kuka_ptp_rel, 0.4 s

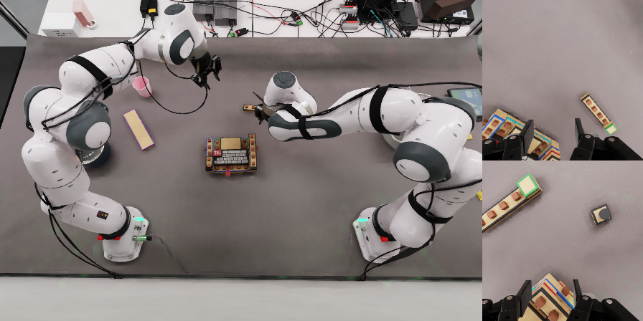R joints 46 16 3 -120 0 142 90, 392 -65 140, 4 9 -100, -65 -75 -10, 52. L joints -17 21 -14 -100 -10 122 -68, 549 159 227, -8 -24 -97, 69 -71 12, 52. Camera -154 26 1214, 34 1 -94, 1 -100 -1

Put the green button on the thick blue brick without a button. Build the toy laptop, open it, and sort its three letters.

R: PTP_REL {A1 -1.36, A2 1.56, A3 -1.60, A4 1.80, A5 2.33, A6 0.46, A7 5.51}
R: GRIP(51.8)
L: PTP_REL {A1 -2.67, A2 4.98, A3 -0.11, A4 2.82, A5 -2.72, A6 3.47, A7 -8.94}
L: GRIP(52.0)
